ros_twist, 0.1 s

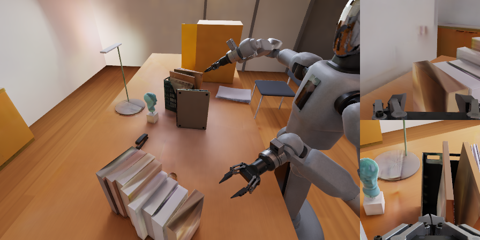R 520 -383 399, 72 -34 -60, -43 -90 0, 2. L 438 377 268, 81 54 -24, 55 -83 0, 63. Camera 562 759 842, 9 -80 -60, -99 -11 0

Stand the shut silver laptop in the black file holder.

right_twist: {linear: {x: 0.101, y: 0.106, z: -0.060}, angular: {x: 0.00, y: -0.04, z: 0.42}}
right_gripper: {position: 0.017}
left_twist: {linear: {x: 0.000, y: 0.000, z: 0.000}, angular: {x: 0.00, y: 0.00, z: 0.00}}
left_gripper: {position: 0.064}
